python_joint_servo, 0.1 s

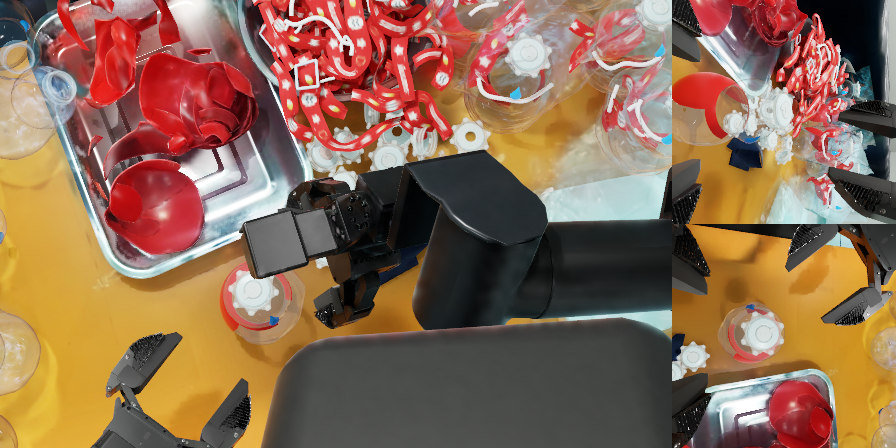R joints -26 -26 69 -124 22 74 56, 266 35 224, 0 40 -92, 100 0 0, 71. L joints 30 30 -14 -76 8 -36 -31, 215 161 139, 57 -73 -38, -78 -62 0, 82. Camera 145 39 1148, 17 -5 -98, -30 -95 0
right.servo_j([-0.458, -0.453, 1.202, -2.162, 0.390, 1.298, 0.983])
right.gripper.move(0.071)
left.servo_j([0.525, 0.530, -0.238, -1.326, 0.136, -0.629, -0.546])
left.gripper.move(0.082)

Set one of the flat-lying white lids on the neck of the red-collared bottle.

right.servo_j([-0.458, -0.453, 1.202, -2.167, 0.390, 1.298, 0.985])
right.gripper.move(0.070)
left.servo_j([0.523, 0.530, -0.237, -1.324, 0.139, -0.635, -0.550])
